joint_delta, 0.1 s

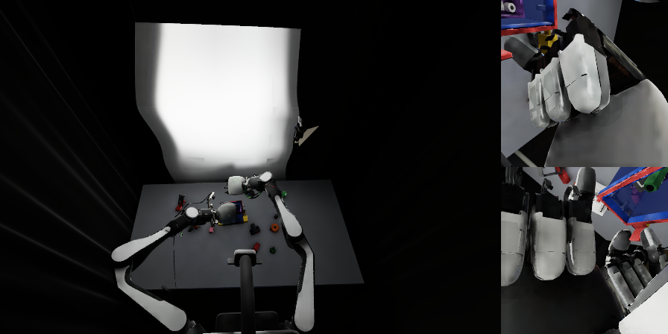R joints -13 -109 140 -108 65 3, 591 8 152, -6 1 -100, -17 -99 0, 89, tips 25 135 75, 30 18 84, 25 75 10, 40 75 -2, 55 74 -17. L joints 21 -65 70 100 -31 17, 478 82 135, -2 -1 -100, 14 -99 0, 28, tips 35 -100 70, 35 -46 71, 16 -73 11, 30 -72 -4, 44 -72 -18. Camera -43 -9 1192, 62 -3 -79, -2 -100 3

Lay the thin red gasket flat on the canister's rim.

R500500500500500500505t500499500i500501500 L461515479568498423506t500500500i500499500
